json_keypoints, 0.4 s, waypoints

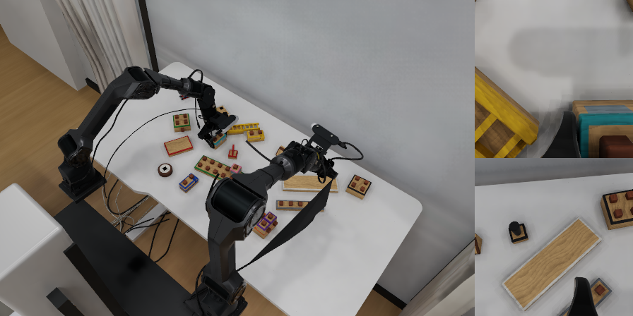R 437 -278 265, 66 3 -75, -3 -100 -6, 47. L 449 146 17, 0 -26 -96, -100 -3 0, 63. Camera -242 -561 1182, 46 40 -79, 66 -75 0
{"right": {"points": [358.2, -280.9, 355.5, 438.1, -244.3, 267.2, 436.1, -310.9, 263.0]}, "left": {"points": [448.5, 177.3, 133.2, 407.4, 144.5, 17.6, 490.5, 147.0, 17.3]}}

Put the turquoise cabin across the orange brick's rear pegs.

{"right": {"points": [358.3, -280.9, 355.3, 438.1, -244.5, 267.0, 436.1, -310.7, 262.9]}, "left": {"points": [448.5, 177.5, 148.3, 427.2, 146.0, 32.6, 469.2, 147.3, 32.2]}}
